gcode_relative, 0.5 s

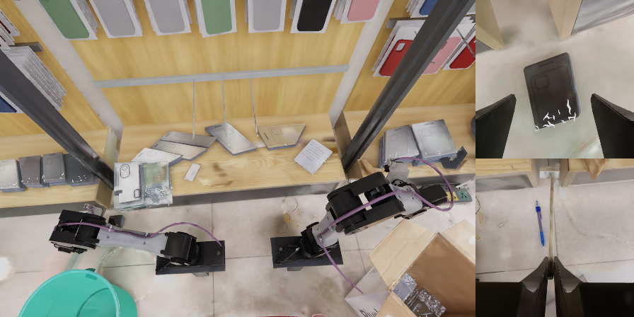R 151 -458 336, 65 -7 -75, -9 -100 2, 6. L 191 589 67, 76 -25 -61, -29 -96 2, 80. Camera -180 24 1282, 48 0 -88, -5 -100 -2

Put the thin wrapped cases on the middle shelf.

T1 G91 G1 X0.0 Y0.0 Z0.0 A0.0 B0.0 C0.0 S0.0
T2 G91 G1 X2.0 Y2.4 Z-19.6 A0.2 B0.0 C-2.2 S81.5
